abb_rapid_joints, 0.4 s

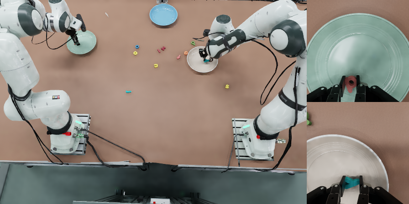R joints 20 23 7 -132 -8 155 39, 464 -290 19, 0 0 -100, -12 -99 0, 31. L joints 13 32 -7 -118 10 149 61, 584 575 19, 0 0 -100, -90 -44 0, 26. Camera -295 28 1174, 37 2 -93, 2 -100 -1
T_ROB_R: MoveAbsJ [19.5,22.8,6.6,-132.0,-7.6,155.4,39.0], vmax, fine, tool0;
T_ROB_R: g_MoveTo 30.7;
T_ROB_L: MoveAbsJ [13.1,32.0,-7.4,-118.2,10.2,149.3,61.0], vmax, fine, tool0;
T_ROB_L: g_MoveTo 25.7;

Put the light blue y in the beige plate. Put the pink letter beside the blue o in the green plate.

T_ROB_R: MoveAbsJ [19.4,22.2,6.7,-132.5,-7.5,155.4,38.9], vmax, fine, tool0;
T_ROB_R: g_MoveTo 41.2;
T_ROB_L: MoveAbsJ [13.1,31.3,-7.5,-118.8,10.1,149.2,61.0], vmax, fine, tool0;
T_ROB_L: g_MoveTo 39.9;
